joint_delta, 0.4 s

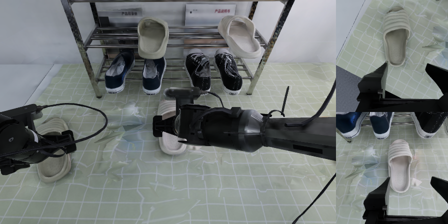R joints 54 105 -71 -46 44 84, 336 -13 107, 60 2 -80, 2 -100 -1, 100. L joints -3 68 -36 17 41 -43, 248 327 105, 36 19 -91, 43 -90 -2, 100. Camera 9 26 518, 68 0 -73, 0 -100 0

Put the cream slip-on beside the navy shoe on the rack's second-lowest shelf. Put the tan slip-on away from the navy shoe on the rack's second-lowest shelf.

R543537498470515572501 L582477551450461596501
